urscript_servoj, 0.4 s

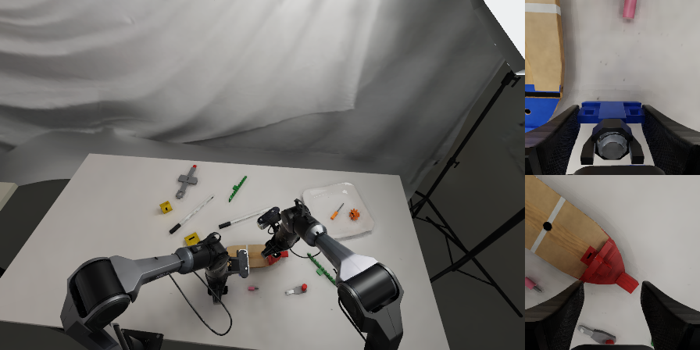R joints 32 109 -77 5 55 -17, 323 -80 86, 8 12 -99, 71 -71 -3, 55. L joints -45 101 -55 -1 50 33, 209 94 51, 1 0 -100, -98 -19 -1, 60. Camera -70 -37 919, 64 3 -77, 9 -100 3
servoj([0.5515, 1.9087, -1.3381, 0.0906, 0.9577, -0.2912]) # right
rq_move(115) # right
servoj([-0.7850, 1.7646, -0.9609, -0.0092, 0.8758, 0.5790]) # left
rq_move(102) # left

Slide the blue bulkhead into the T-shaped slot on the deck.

servoj([0.4783, 1.9296, -1.3164, 0.1789, 0.9696, -0.6535]) # right
rq_move(113) # right
servoj([-0.8354, 1.7776, -0.9966, -0.0153, 0.9059, 0.5670]) # left
rq_move(131) # left
